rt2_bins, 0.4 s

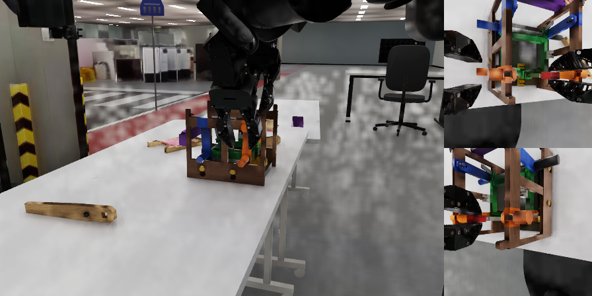R 345 -51 167, 1 50 -87, -100 3 1, 12. L 353 81 117, -2 -48 -87, -100 3 0, 35. Camera 174 842 318, 27 -92 -27, -96 -28 0

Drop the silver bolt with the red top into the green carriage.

0 127 128 121 128 128 128 255 128 128 128 128 128 128 161
